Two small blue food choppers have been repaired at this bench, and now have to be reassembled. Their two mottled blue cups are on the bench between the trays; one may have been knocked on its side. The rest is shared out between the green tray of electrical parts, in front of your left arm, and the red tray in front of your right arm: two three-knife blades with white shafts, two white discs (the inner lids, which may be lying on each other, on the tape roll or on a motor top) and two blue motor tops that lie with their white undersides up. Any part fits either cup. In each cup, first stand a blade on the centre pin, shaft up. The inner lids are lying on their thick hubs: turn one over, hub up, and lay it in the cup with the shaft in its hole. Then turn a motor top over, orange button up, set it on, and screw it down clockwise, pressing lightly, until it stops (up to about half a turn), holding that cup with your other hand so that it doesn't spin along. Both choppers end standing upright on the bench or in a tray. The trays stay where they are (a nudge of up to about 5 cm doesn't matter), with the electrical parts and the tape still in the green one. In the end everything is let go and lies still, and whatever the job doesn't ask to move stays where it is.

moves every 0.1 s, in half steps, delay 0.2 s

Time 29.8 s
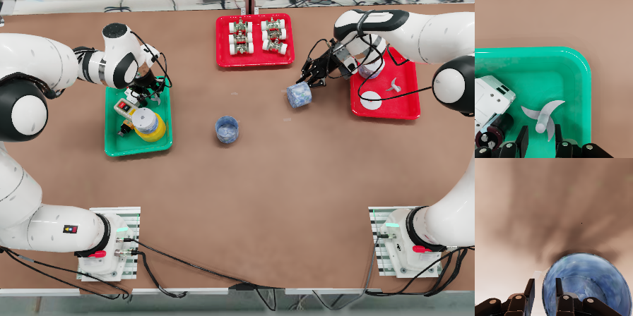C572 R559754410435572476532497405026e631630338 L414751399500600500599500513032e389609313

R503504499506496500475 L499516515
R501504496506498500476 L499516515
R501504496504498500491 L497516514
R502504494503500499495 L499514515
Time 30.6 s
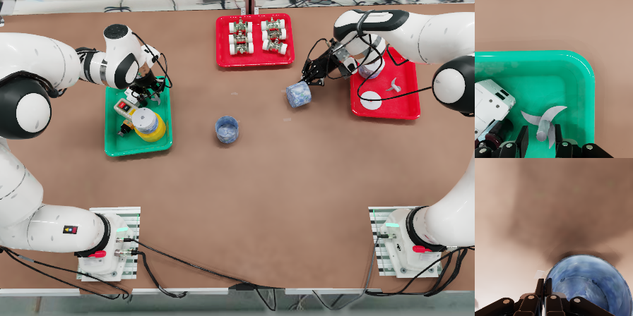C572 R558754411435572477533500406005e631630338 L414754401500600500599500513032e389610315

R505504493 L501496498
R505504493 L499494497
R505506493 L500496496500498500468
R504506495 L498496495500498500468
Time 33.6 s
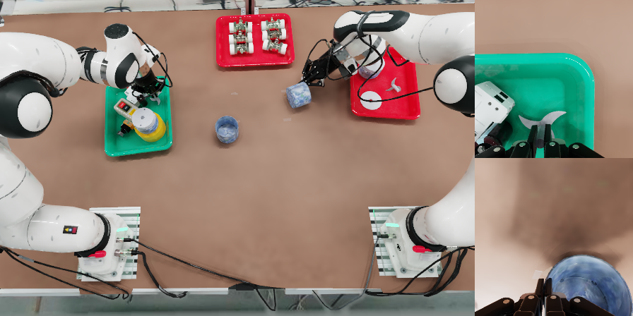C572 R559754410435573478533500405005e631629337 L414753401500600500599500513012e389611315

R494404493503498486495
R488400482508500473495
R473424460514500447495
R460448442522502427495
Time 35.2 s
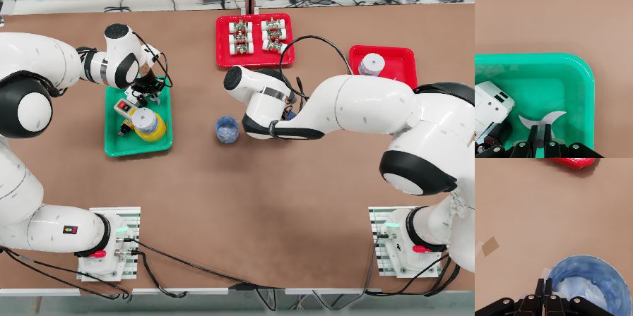C572 R540744374557580517537494407005e587627301 L414753401500600500599500513012e389611315

R490506548520508488495
R494494543518508492495
R492494533517508496495
R491498529515508495495
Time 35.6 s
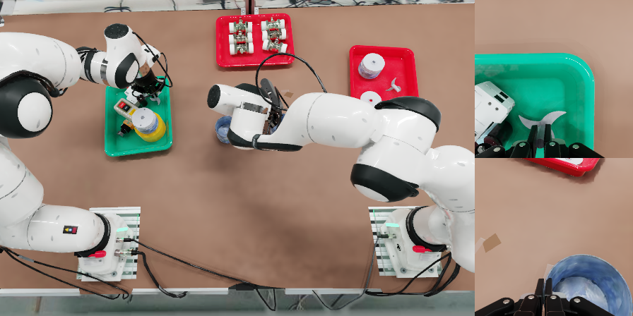C572 R539749376563575521537495407005e580636301 L414753401500600500599500513012e389611315

R492498527515508495495
R492500527515508495495
R492500527515508495495
R492500527514508497495
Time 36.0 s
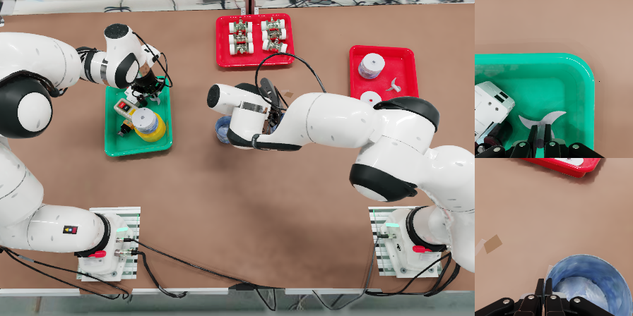C572 R539749376564574521537495407005e579637301 L414753401500600500599500513012e389611315

R492500527514508497495
R492500527514508497495
R492500527514508497495
R490500526514506497495
R490500526511504498495
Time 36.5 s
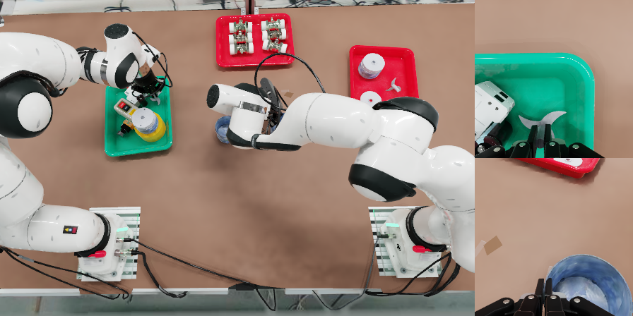C572 R539749377565574521535495407005e579638301 L414753401500600500599500514012e389611315

R489500524511504498495
R490500522509502499495
R489500517508502501495
R489500517508502501495
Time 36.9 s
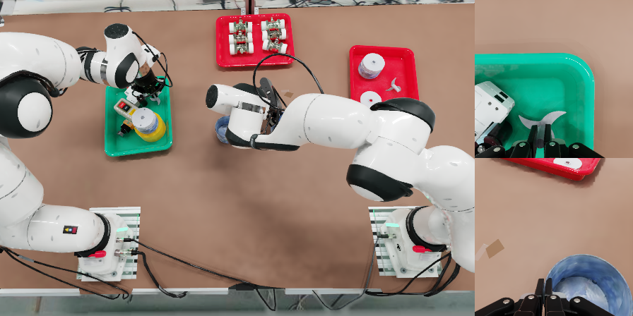C572 R539749378566572521534497406005e579639302 L414753401500600500599500514012e389611315

R490500515508502501495
R490500515508502501495
R490500515508502501495
R490500515508502501495
R490500515508502501495
R490500515508502501495
R490500515508502501495
R490500515508502501495
R490500515506502500520 L500488500
R490500515506502500520 L500474500
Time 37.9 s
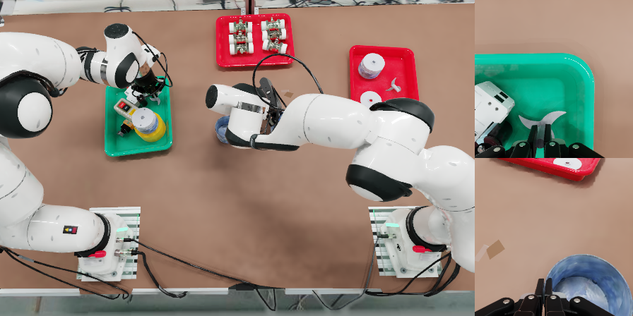C572 R539749378566572522534497406005e578639302 L414753401500600500599500514012e389610315

R486498514506502500520 L500436500
R482490514507502503509 L499402497
R463460507506500502500 L495370496
R449434500 L492352493
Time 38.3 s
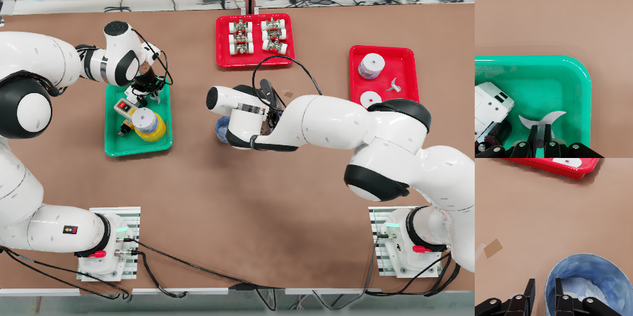C572 R540752378566572522534497406025e578641302 L415749402500600499599500514012e389609312

R433412489 L491346490
R426400480 L490350488
R445408481497496501507 L502374479
R469420486492492503507 L515398473
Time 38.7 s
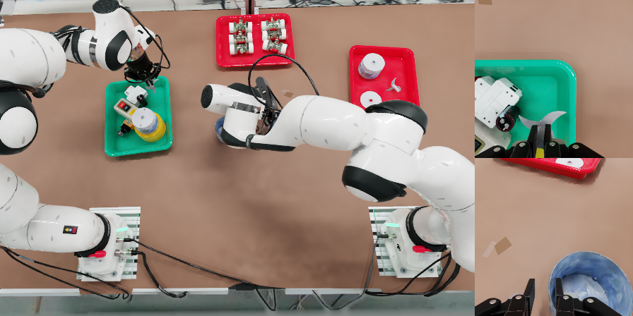C572 R533745378566572523533500406026e577642302 L415728402500600500599500515012e389603303

R530440505481480505506 L550446455
R583446517471472508500 L581482441
R637446529462460511500 L612514421
R675442531458454514500 L631530405
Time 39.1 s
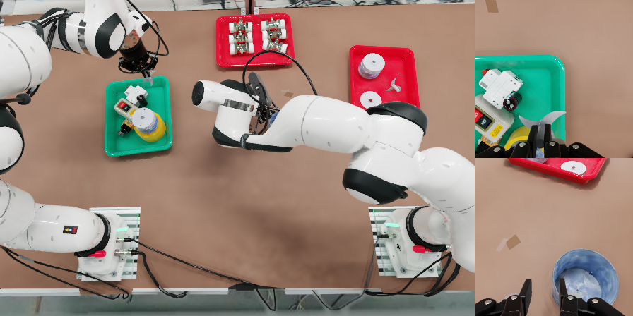C572 R531740379563574524540496409032e580637302 L422715399501600500599499513012e389599295

R695440523455448517500 L639534399
R700440515456444520500 L641532402
R697442507458440520500 L637530407506496500490
R691446505462440520500 L633528412506496500490
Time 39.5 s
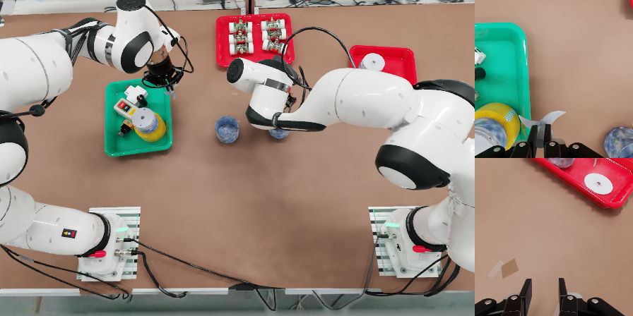C572 R556737390553582521560481423032e595621304 L445721384500600497599500512012e394599293

R684448506466438521500 L631530415506498500490
R680450511469436520500 L633536421506498500490
R676452516472436522500 L631540428508498501490
R673452517474436522500 L625542437507498503490
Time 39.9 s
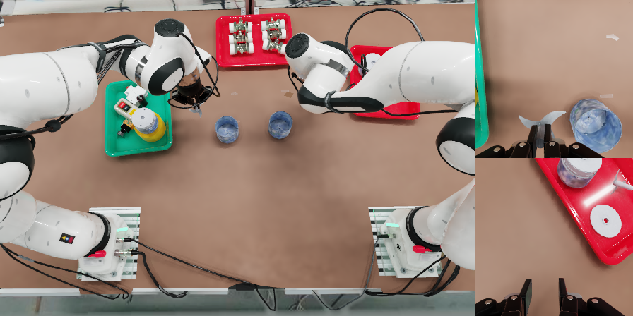C572 R584734396540590518582474449032e615607303 L468724368501600497599500513012e399599291

R669454518479436522500 L600536457507500503490
R663458516480438524500 L579528479506500500490
R656472506494444526500 L546518503506500500490
R653486499507450526500 L519512518507498498490
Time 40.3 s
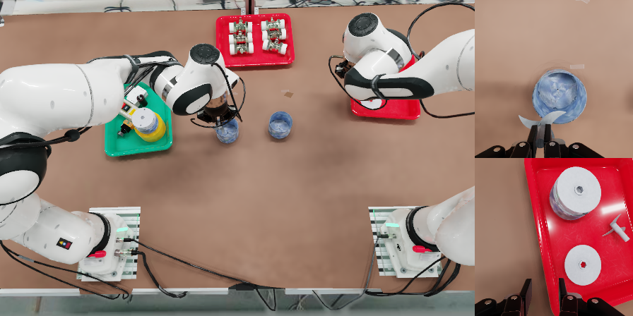C572 R613731403526595516595477481032e630601301 L485728355500600497599501513012e404601293

R650508483526462527500 L503506525508498501490
R648524467539472528500 L499504525508498501490
R632530457545480528500 L498504523508498501490
R620530454545484524500 L496504522508500501490
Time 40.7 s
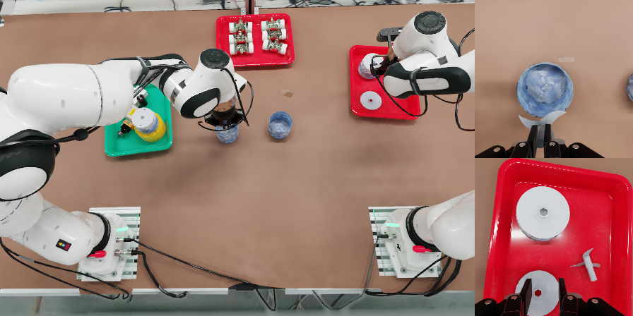C572 R639734407511595528599489501032e640599300 L488729355500600496599500513012e406603295

R586516465537486516500 L497504518506500500490
R569506482535488516500e617512507 L497504514
R557498490529490513500e606510504 L497504507
R550496493525492512500e591510503 L499502504
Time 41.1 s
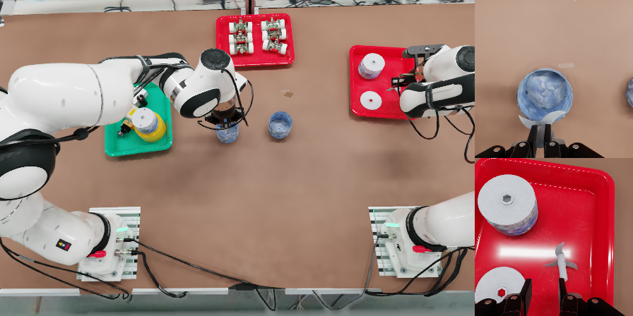C572 R651740402502592540600496504032e647599301 L488730357500600499599500513012e406603295

R533494493521496512500e574508498
R517490496515498510500e550504493
R501488496509498505500
R492484499
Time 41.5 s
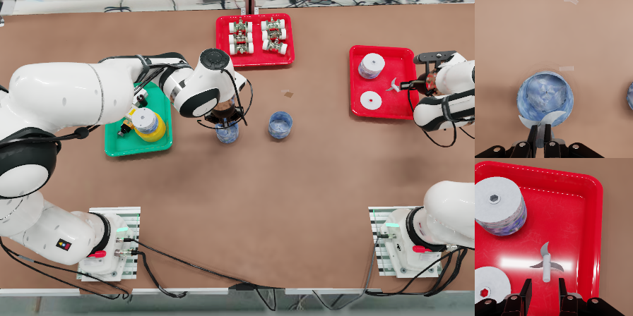C572 R658741401497587548600500506032e656601303 L488730358500600500599500513012e406603295

R489482500503496497500
R494482500501496496500
R499482497
R501482498
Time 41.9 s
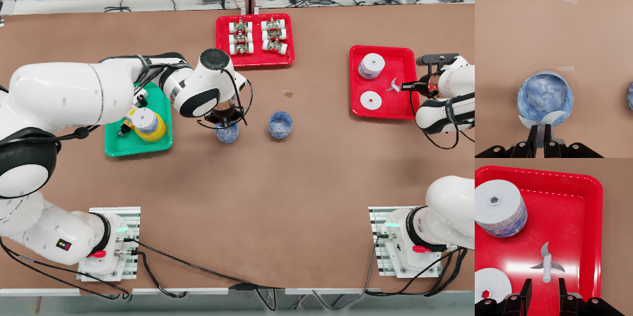C572 R657741401495587549600502507032e659601303 L488730358500600500599500513012e406603295

R506484496
R508486497
R507492494
R504498491
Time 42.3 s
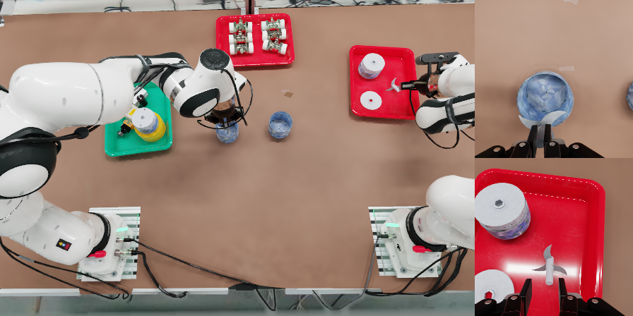C572 R657740402495586550600501508032e659601303 L488730358500600500599500513012e406603295

R501500492
R500502494
hold
hold
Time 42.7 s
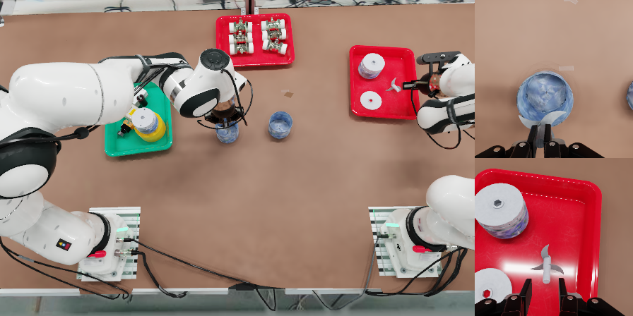C572 R657739401496587550600500508032e658600301 L488730357500600500599500513012e406603295

hold
hold
hold
hold
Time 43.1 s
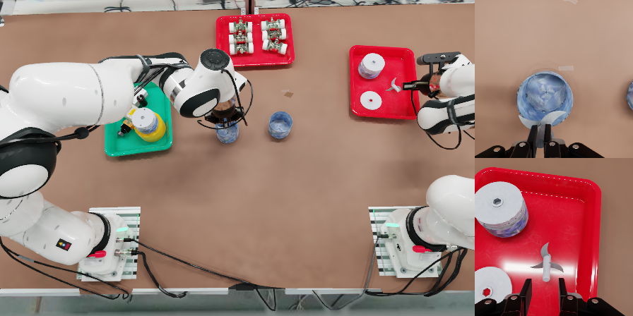C572 R657739401496587549600500508032e658600301 L488730357500600500599500513012e406603295

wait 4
R498512506503500499500 L498506510
R497526507504500500500 L498514523
R496544511506500500500 L495522535
R493564512508498501500 L495532547
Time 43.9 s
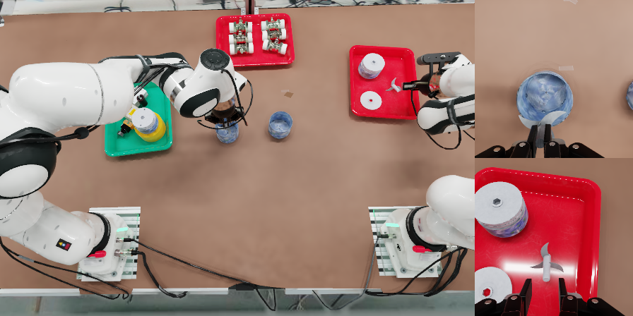C572 R658739401497587550600500506032e658601303 L488730358500600500599500513012e406603296

R498576512508496501500 L499552540
R501584513507496498500 L504568529
R506578517505498498500 L506584517
R508566524 L509590510
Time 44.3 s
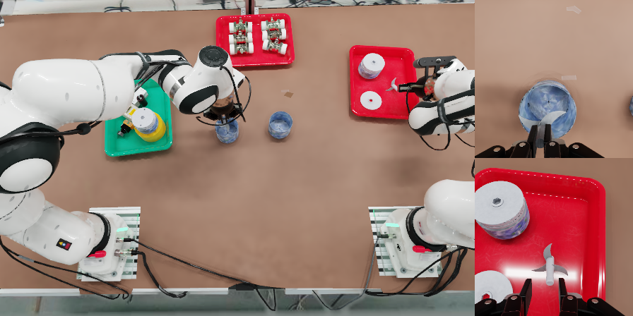C572 R656745401495585553600502507032e659604309 L486733362499600501599500514012e407605299

R508554529 L508584507
R510548530 L508574507
R511538526502498494500 L506562507
R512532520502498494500 L506552507
